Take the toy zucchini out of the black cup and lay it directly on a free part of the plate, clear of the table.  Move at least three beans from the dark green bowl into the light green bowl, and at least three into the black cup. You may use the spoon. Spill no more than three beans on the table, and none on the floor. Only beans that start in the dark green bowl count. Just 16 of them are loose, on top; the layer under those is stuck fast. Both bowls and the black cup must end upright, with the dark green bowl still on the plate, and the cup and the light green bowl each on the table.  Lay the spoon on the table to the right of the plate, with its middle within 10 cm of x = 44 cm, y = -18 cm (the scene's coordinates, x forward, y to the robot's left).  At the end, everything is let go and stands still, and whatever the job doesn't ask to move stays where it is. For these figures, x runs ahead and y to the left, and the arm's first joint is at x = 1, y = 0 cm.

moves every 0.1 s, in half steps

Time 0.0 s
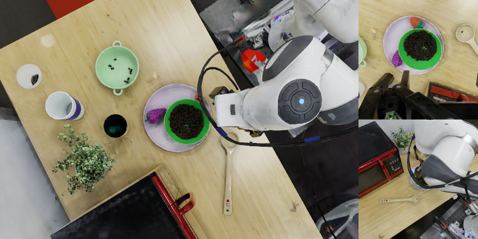C586 R532713265483598504572515433087e621628351

R474508498497504499460
R448518496495506497460
R400534491492512494460
R363548486491516492460
R332558483491516490463
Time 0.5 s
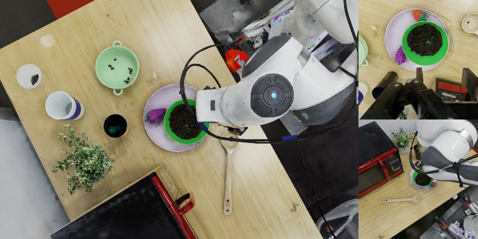C586 R521718265484599501568511427051e615626346

R315564476490516489473
R310570472491516490482
R310572467492516490491
R312574465493516492500
R314574464493516492500
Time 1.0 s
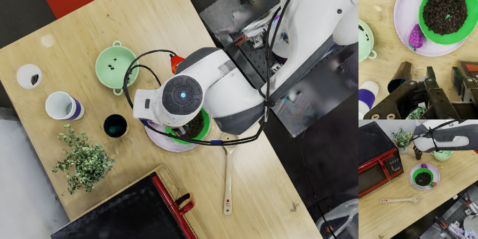C586 R489731264489599497559505420028e589625330

R312574465494516494500
R310576465494514494500
R319574467494512496500
R326572469495512497500
R356560471496508499500
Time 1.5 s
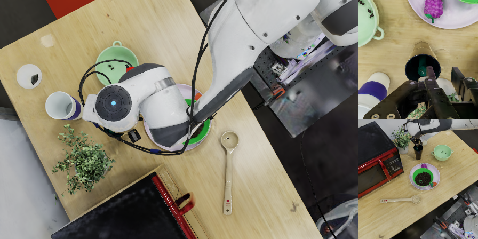C586 R460745261491600496551501414028e564634316

R384546473497506499500
R423524477
R454506481
R477494487
R489488491
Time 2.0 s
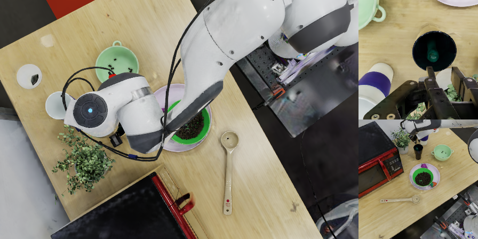C586 R448751258490599496549501413028e554642312

R494486494
R494490496
R495492497
R496498499
hold
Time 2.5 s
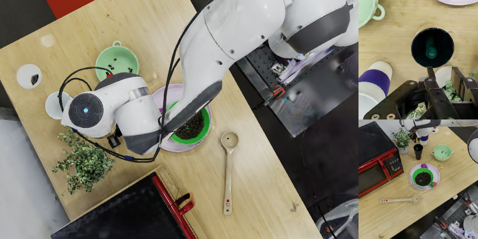C586 R448749258491600495549500413028e554642312

R498504501
hold
hold
hold
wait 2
R502522508499492503500
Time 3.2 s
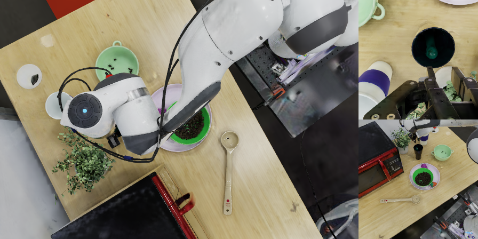C586 R447750258492600495550500413028e553643311

R504546513497486505500
R502568514497486505500
R504580511497488505500
R501580504497492503500
R501572496497496503500
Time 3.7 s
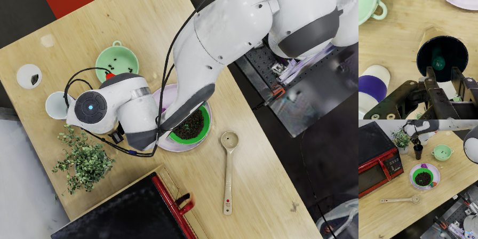C586 R447761260491599495556500417028e551646310

R499566492
R499564490
R499560490
R497556490
R498538492
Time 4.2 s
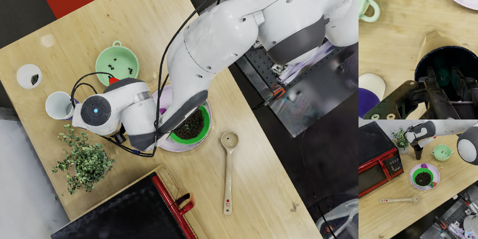C586 R447772260491600495556501417028e547650308

R498520492
R498506492
R497498490
R497498490
R500498494
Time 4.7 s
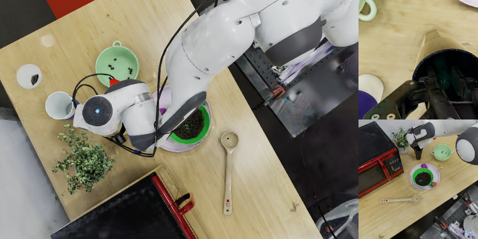C586 R446774259490599494556500417028e546651308

hold
hold
R504502501
R505502503
R505502503
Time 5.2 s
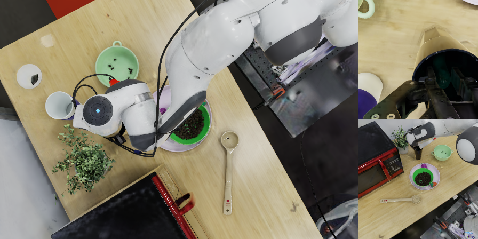C586 R446774258490599493556500417028e546651308

R503502503
hold
hold
hold
hold
R501498502500500500472
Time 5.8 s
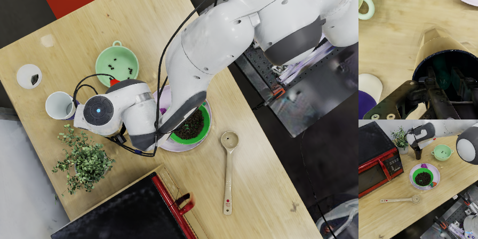C586 R446774258490599493556500417027e546651308

R501498502500500500472
R503496501500500500475
R502496499500500500476
R502496499500500500476
R502496499
R502474499
R502452499
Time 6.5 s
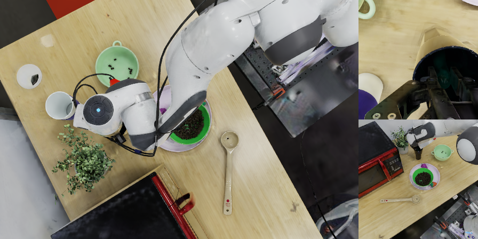C586 R446773258489599493556500417025e546650309

R503418501
R507392502
R510372505
R508364506
R506368506
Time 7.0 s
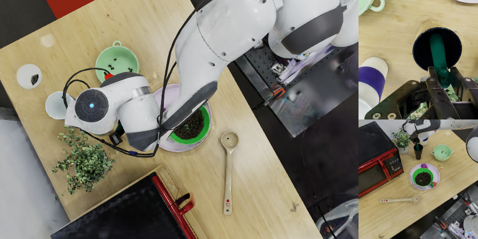C586 R446753258489599491556499417025e553643312

R502374508
R500402506
R498426507
R496462506505502496490
R494486506505502496490
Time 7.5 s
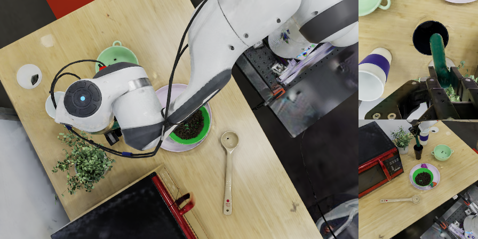C586 R448736258489599491557499418025e558638315

R491498505505502496490
R491502505506502498490
R491502505
R490502503
R489502504
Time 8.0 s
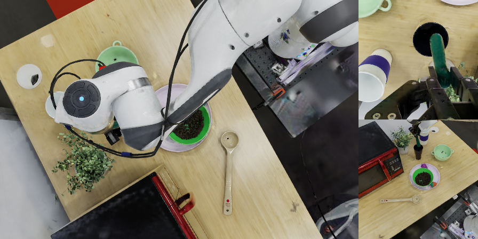C586 R448736258490599492557499418025e558638315

R488502502
R489504499
R493504498
R497504499
hold
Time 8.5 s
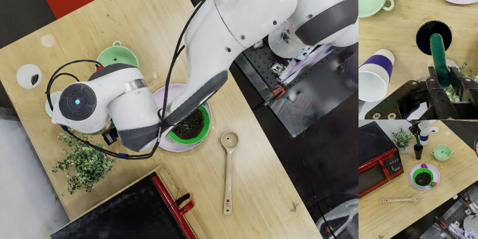C586 R446737259490599493556500417025e557639314

hold
R502496499
R502496499
hold
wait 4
R524500515504506488490
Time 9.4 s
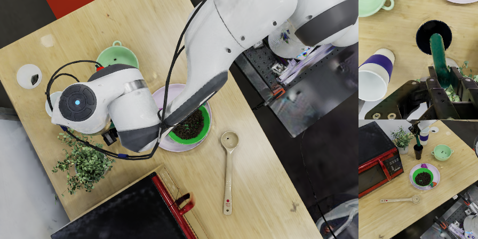C586 R447737259490599494556500417025e557639314

R546502531512512477490
R581510554520524458490
R603518571526534445490
R617538582529540436490
R617558582530542429490
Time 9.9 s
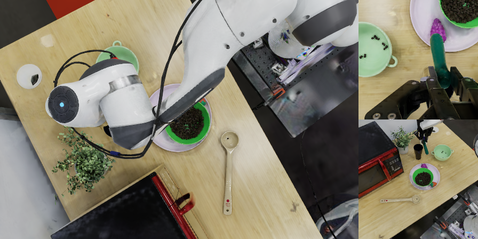C586 R465739272522597509540500408025e555641314

R608592572523542429490
R596616561519540429490
R579634550512536435490
R568642541510532442490
R549642522505524456490
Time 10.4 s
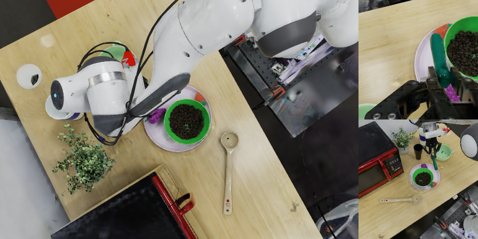C586 R484760287561578514519502402025e543652312

R536636507502518468490
R521622493498512480490
R511608484496508489490
R499588479494506496490
R493572477493506498490
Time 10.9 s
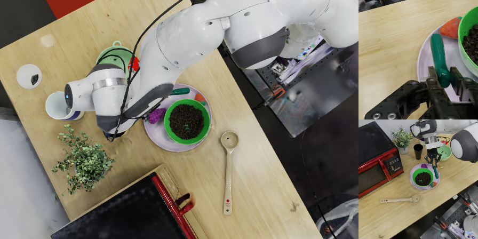C586 R490780290571569514515504401025e535664310

R491546478492506501490
R490528476492506501490
R491516478490506503490
R491510478490506503490
R493510479492504501490
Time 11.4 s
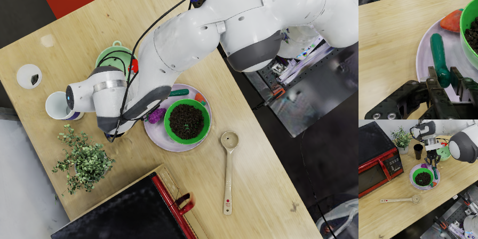C586 R489784289571569513515504401025e533667309

R494510481492504501490
R495510485492504501490
R497510490494504500490
R499508496
R500504500
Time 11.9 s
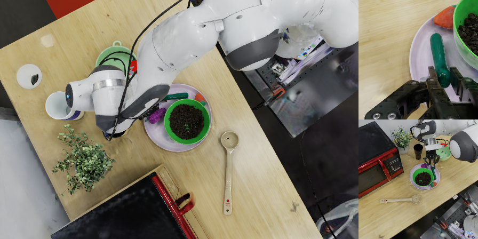C586 R489785287571570509512500401025e532667310

hold
hold
hold
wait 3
R501498502500498500514
R501498502500498500514
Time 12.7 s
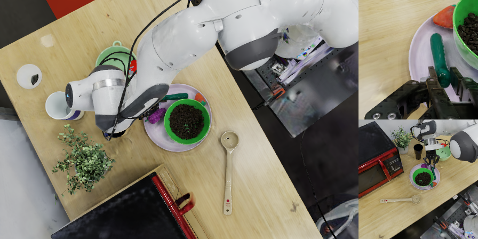C586 R489785287571570509513499401028e532667310

R501498502503498501514
R501498502503500501506
R494476500
R489454499
R486416496499494504500
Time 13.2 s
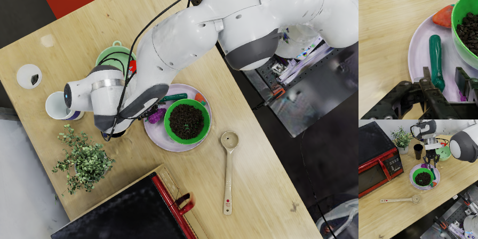C586 R487783286571570508513499401039e533666310

R487384494499490509500
R512388479492472526531
R540404468486456542531
R573436459482444554528
R600458459480438561519
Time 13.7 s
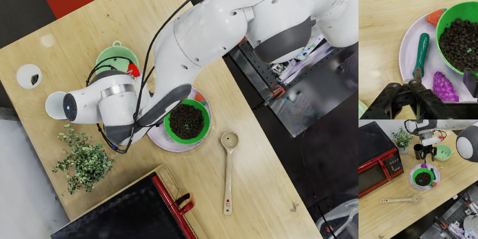C586 R486769277552585513533495406064e545651311

R614482463477436564511
R618498470472434564500
R615520477469440559500
R605538480467446555500
R584540494472458543500
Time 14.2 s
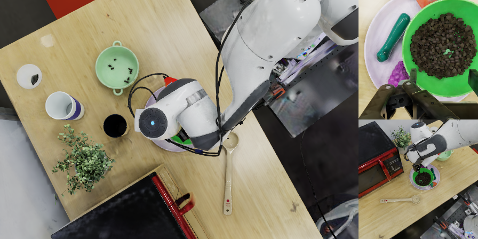C586 R501772264512599507566497425070e568633314

R566536502479468532500
R541518510487480519500
R523504513494488513500
R513494513498492507500
R510490511499494504500
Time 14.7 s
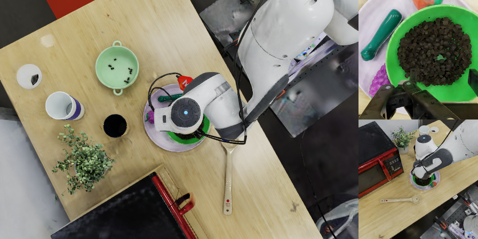C586 R506777263502600500573499431070e572631316

R510490511
R510492511
R510492511
R507494508
R504496505
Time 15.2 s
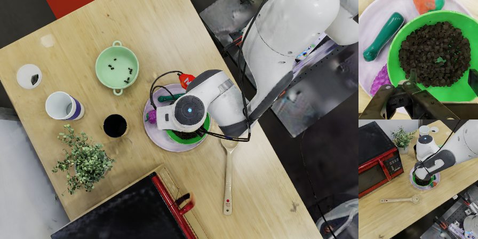C586 R508775265500600500574500433070e574630317

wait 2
R497504499
R497504499
R497504499
R497504499
R497504499
R497504499
R497504499
R497504499
R494530496
R494558494
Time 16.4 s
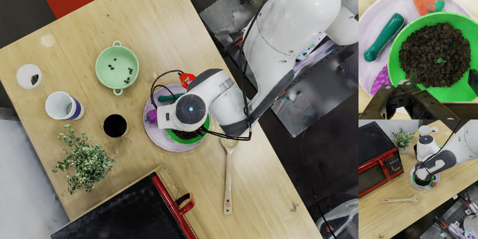C586 R508776265500600500574500433070e574630317

R494582494
R494596494
R492588494
R489576493
R487546492
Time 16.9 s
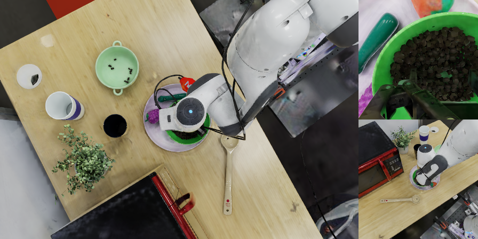C586 R509791265501600500575499434070e565636311

R485524494
R485508494
R488500496
R489498497
R491498499
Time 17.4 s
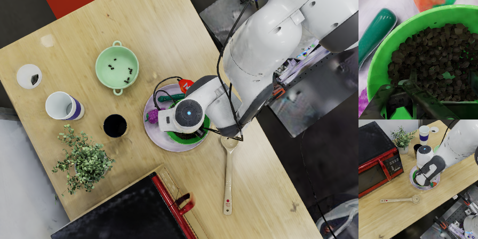C586 R508793264500600499575499434070e562638310

R492500501
R496500501
hold
hold
hold
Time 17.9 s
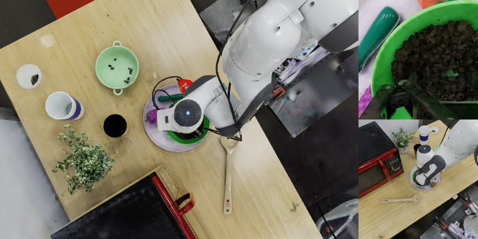C586 R506793264500600500574500433070e562638310

hold
R502498499502500499492
R502494499500500500492
R500492500500500500486
R501492502500500500492
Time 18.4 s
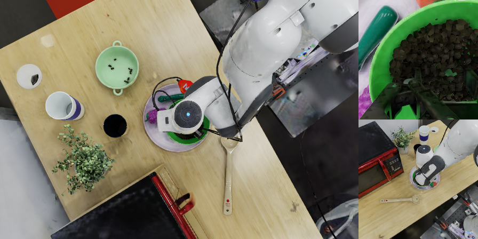C586 R507793263500600500574500433057e562638309

R501492502500500500486
R502494506500500500492
R504494505500500500486
R504494507500500500492
R504496507499500498487
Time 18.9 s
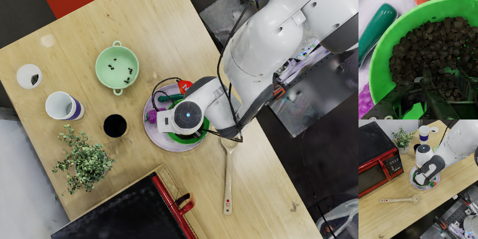C586 R506792263500600500574500433037e563638309

R504498507501500497493
R500500500500500500495
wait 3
R500500500
R500498500
R500498500500500500493
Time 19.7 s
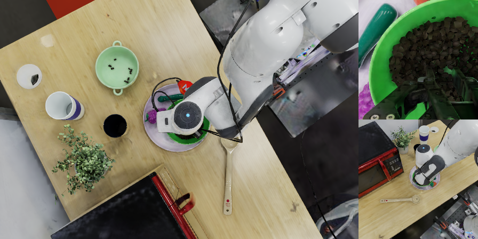C586 R506792263500600500574500433029e563638309

R500496500500500500493
R500498500500500500487
R500498500500500500492
R500498500500500500480
R503500501500500500483
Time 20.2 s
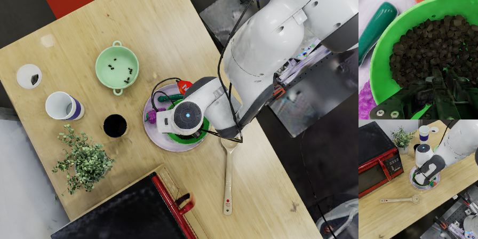C586 R506791263499600500574500433013e563637310

R503502501500500500487
R503502501500500500488
R503502501500500500488
R503502501
R503478501
R503454501
R501422502
R496392501
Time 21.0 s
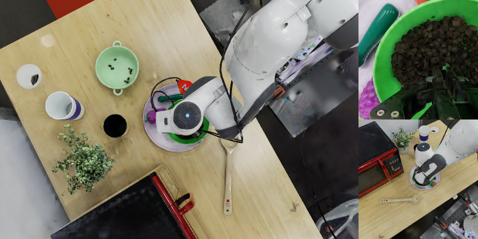C586 R506788263500600500574501433012e565636311

R476378497
R457374497
R448398496
R444426497
R463458497
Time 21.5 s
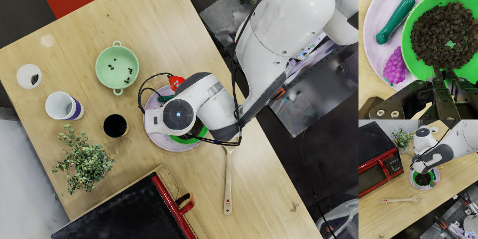C586 R498771262498600501573502432012e572631317

R480478498
R492490496
R496492495
R496492495
R496492495
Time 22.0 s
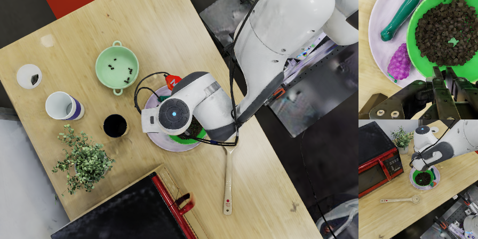C586 R497769263498600501574502432012e572631317

R496492495
R499494496
R501496496
R503500497
hold
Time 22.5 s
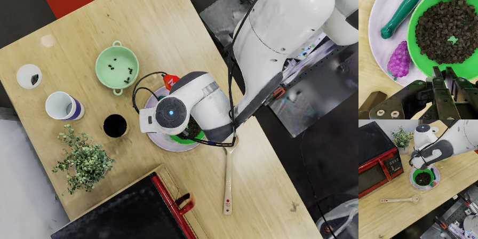C586 R496769262499600500574500433012e572631317

hold
hold
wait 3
R477488501
R454476500
R409456498
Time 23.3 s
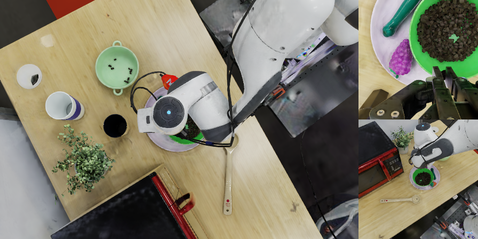C586 R494767262499600500574500433012e571631317

R372444495
R339446491
R322454491
R319474488
R323492486
